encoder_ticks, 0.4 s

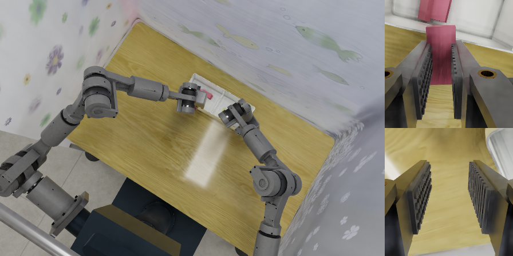R joints 15 90 -28 -56 -59 -73 92, 517 -177 108, 1 -25 -97, 50 84 -21, 28. L joints -42 91 -144 77 34 54 -80, 504 71 121, 7 -2 -100, 21 -98 3, 13. Camera 239 -71 1458, 13 8 -99, 48 -88 0
2222,3075,1730,1416,1377,1220,3093,28,1565,3082,408,2924,2436,2659,1133,13

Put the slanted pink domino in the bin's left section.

2222,3075,1730,1416,1377,1220,3093,30,1617,3097,372,2763,2464,2753,1344,14
